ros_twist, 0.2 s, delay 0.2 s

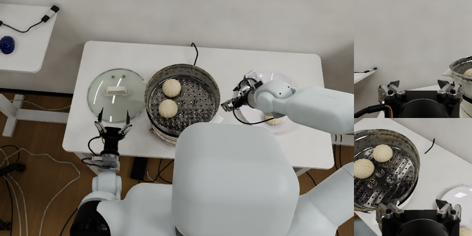R 490 -139 251, 38 29 -88, 60 -80 0, 89. L 427 294 229, 100 5 -5, 4 -98 -19, 90. Camera -49 31 1309, 39 2 -92, 7 -100 0

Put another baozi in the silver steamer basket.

right_twist: {linear: {x: 0.005, y: -0.124, z: -0.077}, angular: {x: 0.00, y: -0.01, z: -0.29}}
right_gripper: {position: 0.090}
left_twist: {linear: {x: 0.000, y: 0.000, z: 0.000}, angular: {x: 0.00, y: 0.00, z: 0.00}}
left_gripper: {position: 0.090}
